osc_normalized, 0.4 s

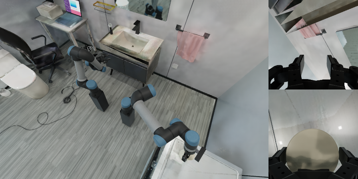R -236 -938 660, -9 -30 -95, -97 26 1, 85. L 389 244 532, 69 -72 14, 58 65 50, 40. Camera -499 -637 1674, 46 26 -85, 49 -87 0

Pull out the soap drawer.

[0.010, 0.040, 0.057, 0.000, 0.000, 0.000, -1.00, 0.000, 0.000, 0.000, 0.000, 0.000, 0.000, 0.07]
